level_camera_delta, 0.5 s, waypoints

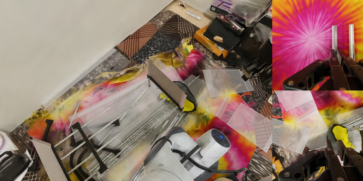R 382 509 305, 1 100 -1, -90 1 -43, 16. L 176 864 0, -25 91 -32, -74 3 67, 7. Camera 890, 0 90 44, 100 0 0

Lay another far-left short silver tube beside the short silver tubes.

R500500500500500500501 L504506512504500501493
